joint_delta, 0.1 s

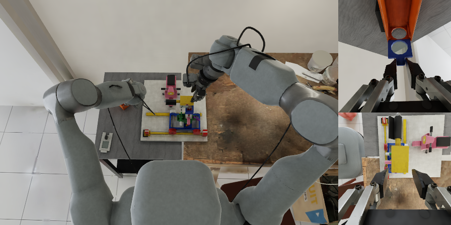R joints -94 -71 58 94 85 -22 -56, 468 -76 319, 3 23 -97, 100 -3 3, 45. L joints -51 -75 125 -88 -6 29 44, 626 305 97, 50 49 -72, -70 71 0, 15. Camera -7 4 1229, 40 2 -91, 1 -100 -1

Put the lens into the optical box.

R500500500500500500500501 L511508490504511503506485
